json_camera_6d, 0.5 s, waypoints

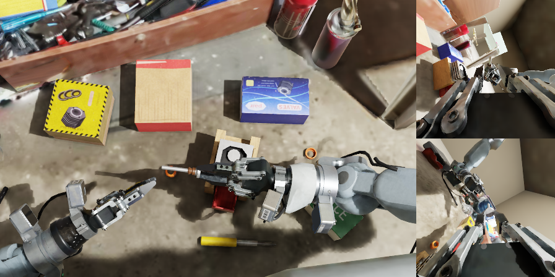R -11 61 944, -99 -12 -11, 16 -62 -77, 22. L -104 81 938, 84 -54 2, 9 12 -99, 31. Camera 1177, 0 -26 -97
{"right": {"position": [-0.011, 0.061, 0.944], "rotation": [-0.030, 0.779, -0.627, 0.159, -0.615, -0.772], "gripper": 0.022}, "left": {"position": [-0.104, 0.081, 0.938], "rotation": [-0.527, -0.837, -0.148, 0.092, 0.117, -0.989], "gripper": 0.031}}

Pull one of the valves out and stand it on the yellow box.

{"right": {"position": [-0.011, 0.061, 0.944], "rotation": [-0.031, 0.779, -0.626, 0.159, -0.615, -0.773], "gripper": 0.000}, "left": {"position": [-0.063, 0.052, 0.940], "rotation": [-0.521, -0.842, -0.139, 0.088, 0.109, -0.990], "gripper": 0.030}}
